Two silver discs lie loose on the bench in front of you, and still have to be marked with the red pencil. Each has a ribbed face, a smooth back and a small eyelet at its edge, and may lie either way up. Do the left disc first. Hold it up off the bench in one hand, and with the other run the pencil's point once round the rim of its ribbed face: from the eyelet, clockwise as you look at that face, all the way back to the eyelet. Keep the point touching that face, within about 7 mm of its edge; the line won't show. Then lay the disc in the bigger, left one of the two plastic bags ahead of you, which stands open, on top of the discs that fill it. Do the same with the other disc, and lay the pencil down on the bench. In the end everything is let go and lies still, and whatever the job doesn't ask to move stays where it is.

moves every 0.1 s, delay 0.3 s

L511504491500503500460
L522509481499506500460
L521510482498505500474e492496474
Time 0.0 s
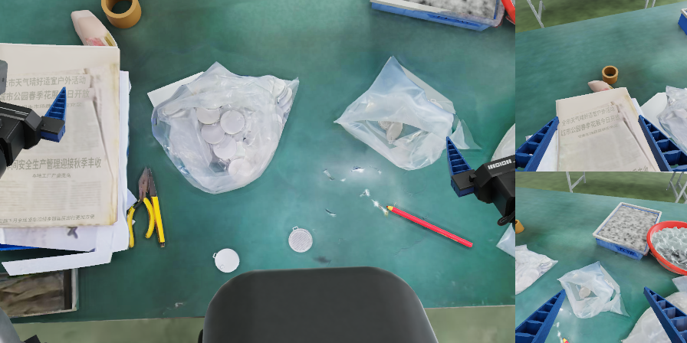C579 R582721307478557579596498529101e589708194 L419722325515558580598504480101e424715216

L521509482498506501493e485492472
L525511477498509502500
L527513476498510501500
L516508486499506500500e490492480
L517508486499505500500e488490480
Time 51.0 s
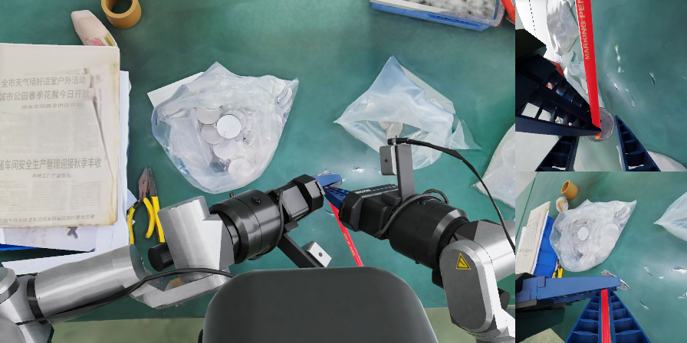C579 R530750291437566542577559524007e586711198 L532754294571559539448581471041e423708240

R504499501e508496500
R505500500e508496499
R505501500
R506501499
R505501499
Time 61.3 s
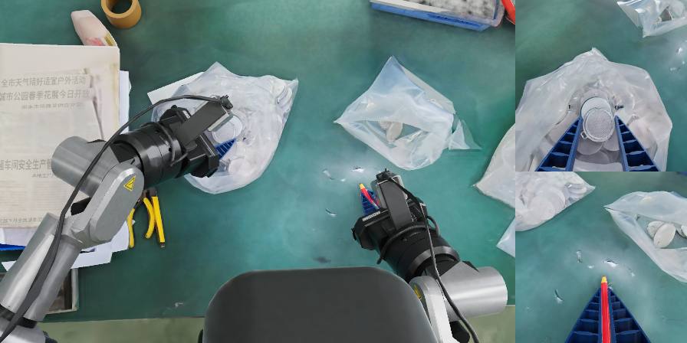C579 R549776292471574561590500543007e578709187 L488767319557570543560501420041e420711231

R500506500 L500501500501500500511
R499507501 L500501499500500500506
R498506501
R498504500e510498504
R498503500e512498503
R499502500500499499514
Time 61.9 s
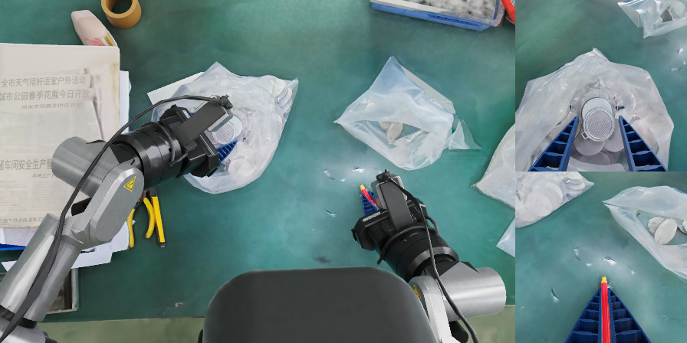C579 R550778293472574561591500542007e579709187 L488767319557570544560501420051e420711231

R500500500500500500514
R500500500500500500510
hold
hold
hold
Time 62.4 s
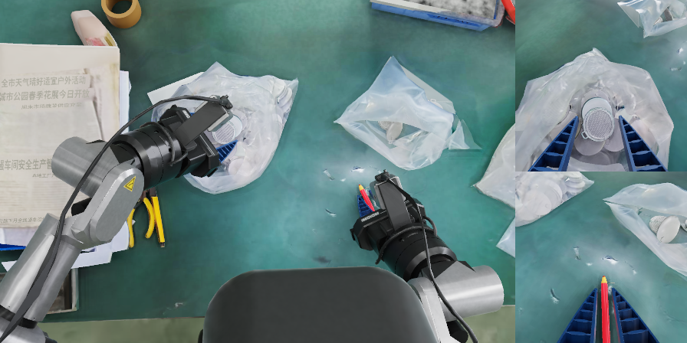C579 R549779293471574561591500542019e581709187 L488767319557570544560501420051e420710231

hold
R499493500500500500507 L500491500500500500508
R499485500500500500507 L499483499500500500508
R500472501501500500508 L495468499
R502463501501500500505 L492457498
R502460501e512495499 L487456495
R501462501e512496502 L485460492
R501478501 L490478495
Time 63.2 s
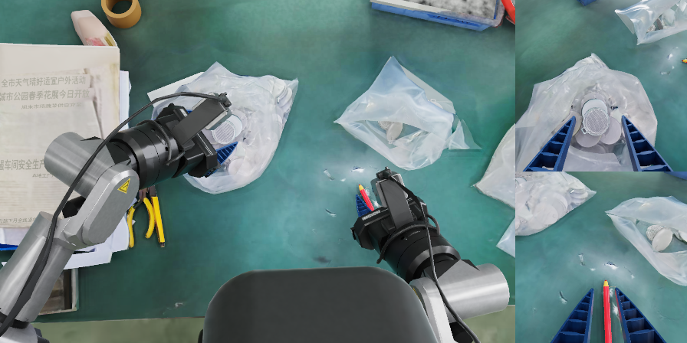C579 R549769292471574561591500542029e582708187 L487756317557570543560500420058e417709231

R501493501 L496493500
hold
hold
hold
hold
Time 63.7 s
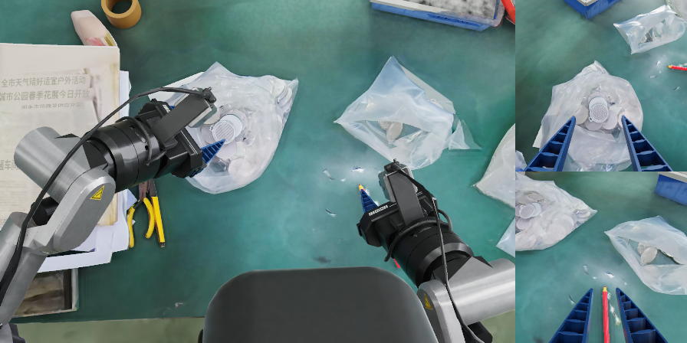C579 R549759293471573561591500542029e584707186 L484746315557570543560501420058e412706230

hold
hold
hold
hold
hold
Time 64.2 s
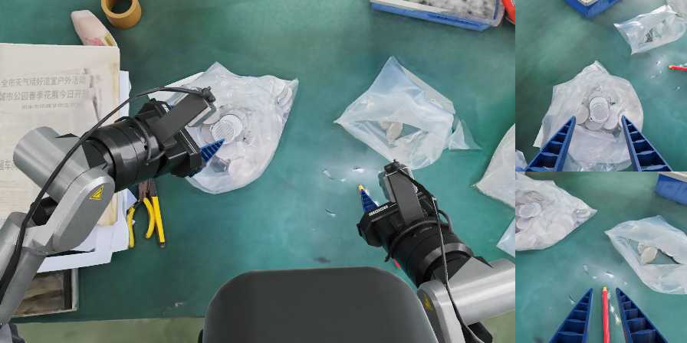C579 R549759293471574561591500542029e584707186 L483746315557570543560501420058e412706230

hold
hold
hold
hold
hold
